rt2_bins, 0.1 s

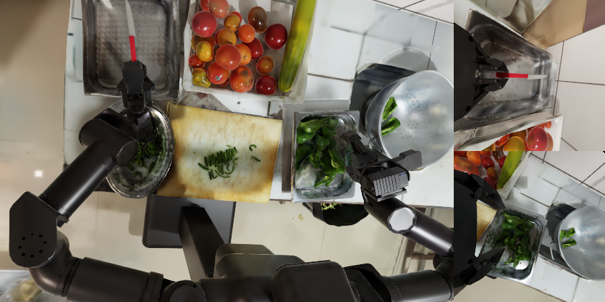R 360 -290 336, 21 -13 -97, -89 -44 -14, 103. L 526 392 207, 65 14 -74, 21 -98 0, 16. Camera 385 339 1195, -8 -26 -96, 14 -96 25

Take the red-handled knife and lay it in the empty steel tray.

0 128 128 128 128 128 128 0 128 128 125 127 130 128 255
